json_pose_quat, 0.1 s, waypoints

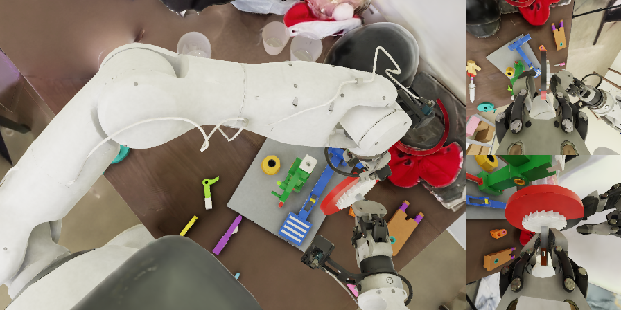R 435 -119 222, 61 67 -41, 43 15 89, 15. L 484 -73 279, 6 -28 -96, -20 -94 26, 27. Camera 203 -3 1264, 13 12 -98, 69 -72 0
{"right": {"position": [0.435, -0.119, 0.222], "rotation": [0.139, 0.388, 0.744, 0.526], "gripper": 0.015}, "left": {"position": [0.484, -0.073, 0.279], "rotation": [0.136, 0.985, -0.097, 0.044], "gripper": 0.027}}

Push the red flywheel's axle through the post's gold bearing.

{"right": {"position": [0.435, -0.119, 0.221], "rotation": [0.137, 0.393, 0.744, 0.523], "gripper": 0.000}, "left": {"position": [0.485, -0.077, 0.266], "rotation": [0.136, 0.985, -0.100, 0.046], "gripper": 0.028}}
